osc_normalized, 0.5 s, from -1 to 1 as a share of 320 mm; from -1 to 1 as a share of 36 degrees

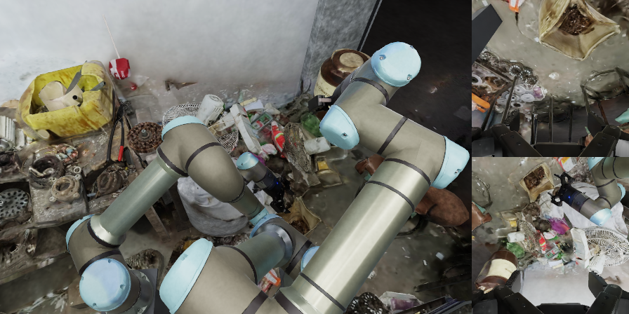R 375 -338 414, 48 2 -88, 0 100 2, 88. L 349 -312 -135, -27 -64 -72, 93 -37 -2, 87. Camera -161 -45 1002, 56 -3 -83, -6 -100 0

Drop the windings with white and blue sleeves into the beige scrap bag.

[0.000, 0.000, 0.000, 0.000, 0.000, 0.000, -1.00, -0.017, 0.293, 0.333, 0.132, -0.026, 0.183, -1.00]
